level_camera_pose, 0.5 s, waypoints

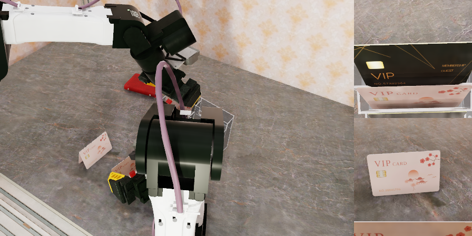R -100 596 494, -72 21 66, 68 1 74, 85. L -4 530 671, 33 87 36, 74 -1 -67, 92. Camera 652, 0 68 74, 100 0 0
R475649374428521566568501574085 L499633418533587536574499433092

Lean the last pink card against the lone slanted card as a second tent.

R475649374428521566568501574082 L500638419529590531574500433093
